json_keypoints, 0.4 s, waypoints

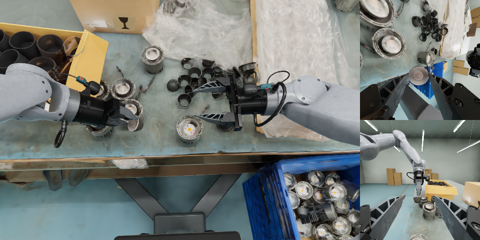R 350 -54 235, 0 100 0, 100 0 0, 60. L 338 125 151, 1 -68 -73, 1 -73 68, 44. Camera 101 -1 777, 36 -1 -93, -4 -100 0
{"right": {"points": [350.3, -174.2, 234.6, 310.5, -54.2, 235.0, 390.0, -54.2, 235.2]}, "left": {"points": [336.6, 206.3, 238.4, 338.0, 101.1, 172.4, 337.1, 147.9, 128.8]}}

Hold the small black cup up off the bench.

{"right": {"points": [351.4, -175.7, 234.3, 311.7, -55.6, 234.4, 391.8, -55.8, 234.4]}, "left": {"points": [327.7, 134.6, 220.7, 328.1, 88.9, 109.3, 328.0, 107.9, 103.3]}}
